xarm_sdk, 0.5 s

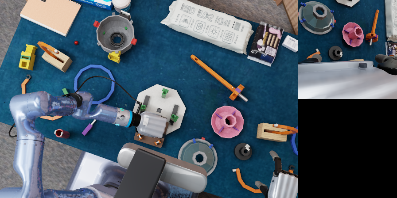R 308 -385 234, 39 51 -76, 89 2 46, 99, tips -22 47 137, -29 165 135, -29 84 76, -47 87 73, -63 88 64. L 310 3 54, -25 -1 -97, 5 -100 0, 31, tips 32 82 134, 38 132 132, 36 85 76, 53 87 71, 71 91 66. Camera 214 -22 1363, 16 6 -99, 35 -94 0
right.set_servo_cartesian([307.6, -385.5, 233.6, 148.7, -26.6, 106.3])
right.set_gripper_position(850)
right.move_thumb(-22.1, 47.3, 136.9)
right.move_index(-28.6, 164.9, 134.6)
right.move_middle(-29.4, 83.5, 76.4)
right.move_ring(-47.2, 86.7, 73.0)
right.move_little(-63.5, 88.2, 64.2)
left.set_servo_cartesian([309.8, 3.2, 53.7, -179.8, 14.7, 2.9])
left.set_gripper_position(272)
left.move_thumb(32.4, 81.7, 133.9)
left.move_index(37.6, 132.5, 131.8)
left.move_middle(35.8, 84.7, 76.4)
left.move_ring(52.9, 86.8, 71.2)
left.move_little(70.5, 91.1, 65.6)

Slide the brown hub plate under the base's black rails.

left.set_servo_cartesian([310.0, 0.6, 49.8, -180.2, 14.7, 2.7])
left.set_gripper_position(0)
left.move_index(37.5, 131.8, 131.6)
